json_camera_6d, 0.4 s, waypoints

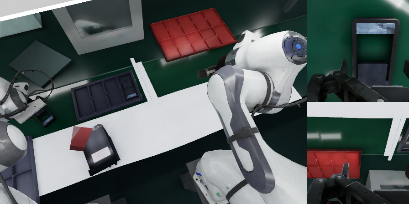R 219 -120 672, -17 -4 99, -94 32 -14, 88. L -636 62 970, 0 41 91, -67 68 -30, 88. Camera 957, 0 -41 -91
{"right": {"position": [0.219, -0.120, 0.672], "rotation": [0.306, 0.947, 0.095, -0.937, 0.317, -0.144], "gripper": 0.088}, "left": {"position": [-0.636, 0.062, 0.970], "rotation": [0.744, 0.611, -0.270, -0.668, 0.679, -0.304], "gripper": 0.088}}

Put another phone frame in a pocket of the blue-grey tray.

{"right": {"position": [0.219, -0.120, 0.672], "rotation": [0.302, 0.949, 0.093, -0.939, 0.313, -0.146], "gripper": 0.088}, "left": {"position": [-0.641, 0.059, 0.972], "rotation": [0.739, 0.616, -0.272, -0.674, 0.675, -0.300], "gripper": 0.088}}
